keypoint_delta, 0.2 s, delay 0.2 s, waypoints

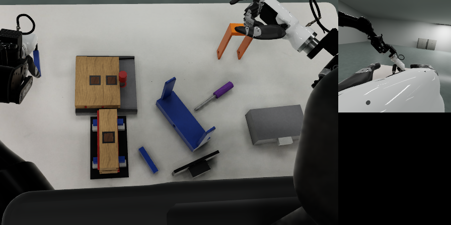R 226 567 484, -98 -15 -15, -13 -12 98, 56, tips -36 107 225, -28 178 203, -40 120 159, -60 125 150, -80 130 142. L -239 835 489, 26 96 5, -21 0 98, 73, tips 35 97 227, 27 187 204, 41 123 159, 61 128 151, 82 134 144. Camera 879, 13 91 40, 99 -14 0

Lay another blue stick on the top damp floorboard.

R500500500500500494499499504t500501500i500499500m500500500l500500500 L497482499511500459492501547t500500500
